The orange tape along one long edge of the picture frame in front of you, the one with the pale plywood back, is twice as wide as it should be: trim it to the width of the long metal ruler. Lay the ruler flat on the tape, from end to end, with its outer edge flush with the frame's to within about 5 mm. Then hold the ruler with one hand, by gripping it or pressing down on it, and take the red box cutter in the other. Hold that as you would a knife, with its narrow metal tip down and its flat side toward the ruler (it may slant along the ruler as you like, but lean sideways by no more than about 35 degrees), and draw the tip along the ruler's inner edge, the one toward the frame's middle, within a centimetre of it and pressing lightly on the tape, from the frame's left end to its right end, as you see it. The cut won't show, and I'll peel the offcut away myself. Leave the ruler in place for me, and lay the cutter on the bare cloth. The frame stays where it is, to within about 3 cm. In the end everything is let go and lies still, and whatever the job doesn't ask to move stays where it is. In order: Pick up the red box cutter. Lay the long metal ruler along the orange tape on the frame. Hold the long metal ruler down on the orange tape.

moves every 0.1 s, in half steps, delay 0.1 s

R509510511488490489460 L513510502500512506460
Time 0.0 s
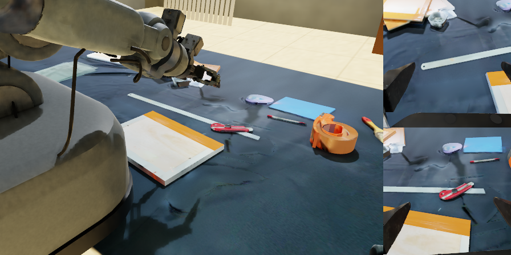C529 R508580452540557571586503449102e443507324 L431581520563557553564502423102e317507430

R518520521476480478460 L526520506499522511460
R534530540463466463462 L547532515500536518464
R541540552453456454481 L561544513501548523483
R542540556450452451493 L568544521502554524493
R538538557449450452500 L567546520501554526500
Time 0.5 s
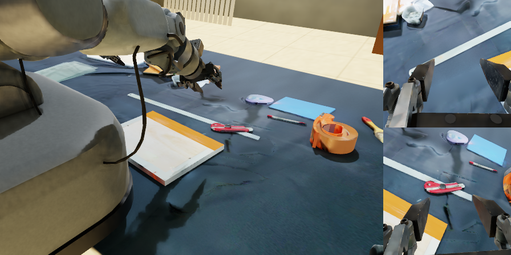C529 R514588459541567562591464479056e459515328 L441590520567567532537508407057e317513449

R534542552447450453500 L566544525501552526500
R537540553445450455500 L566546522501552526500
R535554541435450455500e496572603 L566546525502552527500
R548556541427446449500e561554611 L565548524502552527500
R545556546424444451500e600540620 L566552525501552526500
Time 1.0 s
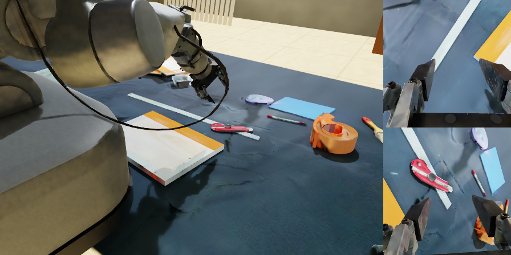C529 R523600470547577543561436547055e477528350 L460603522554584498481509402056e336520492

R540552547428448456500e598528624 L565556526501550526500
R532546541432454463500 L562564529501548526500
R523552533430456470500 L559574526501546526500
R522550532430460473500e517518628 L538562523503532519500
R522550523431466475500e494516629 L523544520502518512500
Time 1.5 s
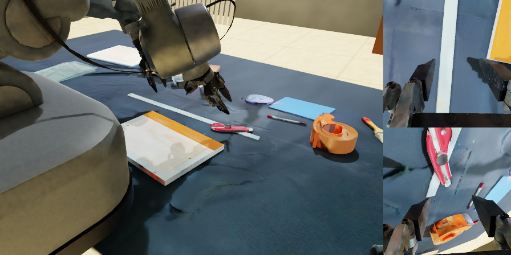C529 R531613479561578514512474596055e493534378 L475619525532592479442502419056e365522513

R509542511449480483500 L503524513501508507500
R512528505467488489500 L501508507
R508514501483494496500 L500500506
R503504500 L498500504
L498500504
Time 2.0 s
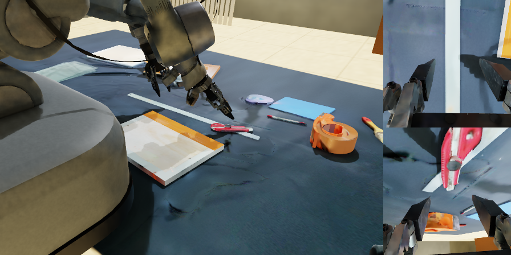C529 R532619480566575500500500600055e492536395 L476622526528593478439500421056e372522515

hold
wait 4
R513524502502500499485 L501518502500500500490
R525550505502500499485 L504538502500500500490
R529562497499502498489 L503552500500500500493
R529560494 L501556502
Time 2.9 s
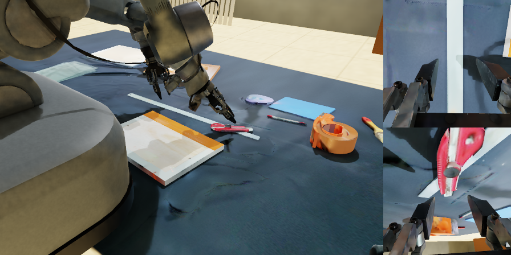C529 R535625481566575501499499600042e492536397 L476627527528593478438501421047e374523514

R517542496 L498544501
R510524494 L497530500
R503510500 L500518500
Re514494504 L500514500
Re514494501 L502506499
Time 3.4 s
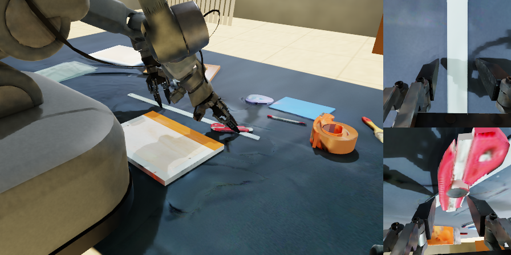C529 R537633481566575500500500600041e490536401 L476635527528594478438500421047e378524512

R504498499
R503500495
R503500495
hold
hold
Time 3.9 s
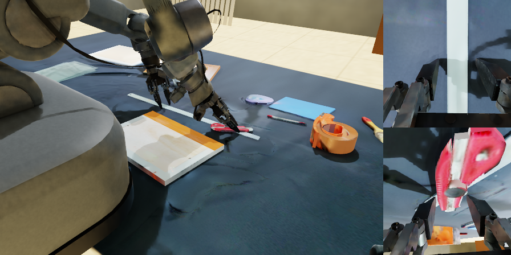C529 R538633481567575500500500600041e492536401 L476635527528594478439500421047e379525512

hold
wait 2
R500500500500500500460 L500500500500500500460
R500500500500500500460 L500500500500500500460
R500500500500500500470 L500500500500500500466
R500500500500500500470 L500500500500500500475
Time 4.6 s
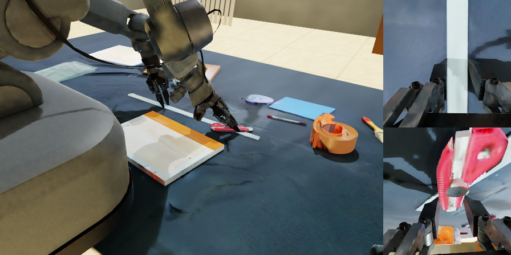C529 R538633481567575500500500600031e493536399 L476635527528594478439500421026e379525512

R500500500500500500470 L500500500500500500475
L500500500500500500475
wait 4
R496476501518498509490
R493450501536498517490
R486422496557508527490
R470408502576516537490
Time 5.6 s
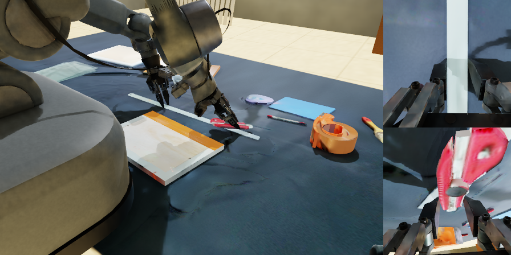C529 R536625480557581517504477597031e494534384 L476635527528594478439500421026e379525512

R464412494578528542490
R462424483569538544490
R458438481561546547490 L500490500
R461448476554550551490e383500424 L500478500
R461458476550554552490e364506448 L499458498
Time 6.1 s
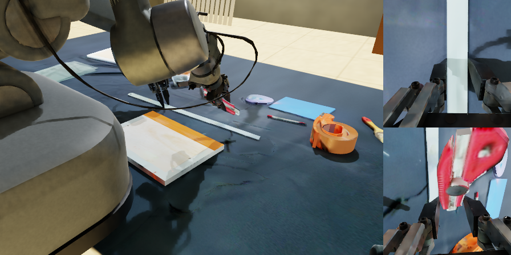C529 R525608477535578552553438558031e480530354 L476634527528594479438500421026e377524512

R458464473547556555490 L499446498
R460472468541556557490 L481450487499504498490
R461476470539558558490 L462458474499508498490
R463482471536560558490 L440478464500512500490
R463488469532560559490 L432490458499512498490
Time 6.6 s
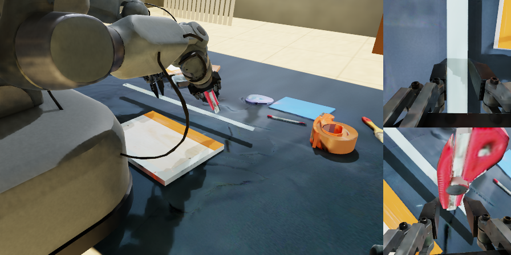C529 R514601473525572565593465504031e451530348 L470624525527594478436501423026e368522514

R464494467531560561490e410476503 L435502458499512498490
R466498469531560561490e423472500 L442508463500510500490
R466506466525556557490 L461518473500508500490
R464508470524554559490 L473526481
R479508476517540541490e474480488 L484524490
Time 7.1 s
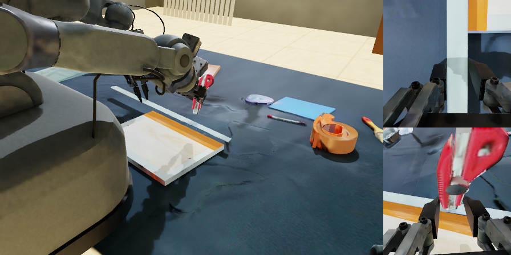C529 R502599466522565573579532448031e426524351 L456626517526594476429501429026e356520513

R490510479508524525490e496486480 L488520495
R494506492505510512490 L495510497
R497504497 L497504497
R500502497
hold
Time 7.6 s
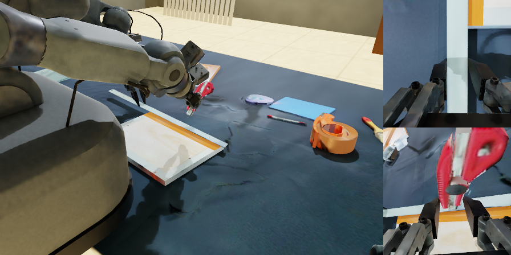C529 R501600463523564573570542442031e423522349 L455629516525594476430501429026e355520512

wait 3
L500504500
L499510498
L499510498
L497510500
L498506501
hold
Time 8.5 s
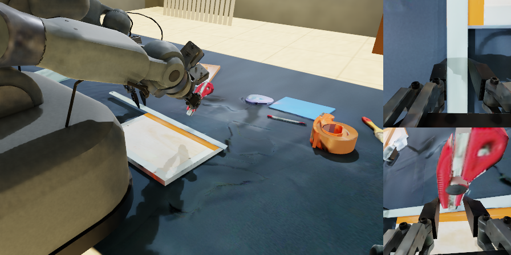C529 R501600463523564573570542442031e423522350 L455631516526594476429501429026e356521511

hold
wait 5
R484508519501498504490
R469516534504496507490
R443524562506492513490e537520503 L500498500499502498490
R427532578507490518490e549526505
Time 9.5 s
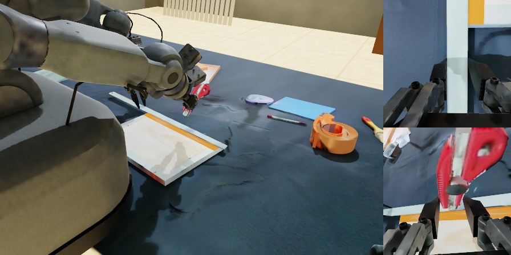C529 R496604469518564575568547444031e425524352 L455631516526593475429501430026e356521511

R418536586509488516490
R418536586509490516490
R427530575507492515490e533526527
R438524566506494510490e541524517
R446524554501494504490
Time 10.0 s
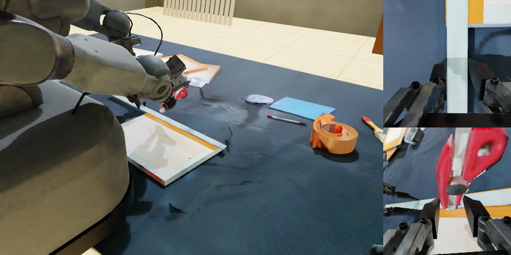C529 R478612488505560580566558452031e433530357 L455631516526593475429501430026e356521511

R443520554
R448514553e519516523
R449514551e530516517
R462512535
R472506526
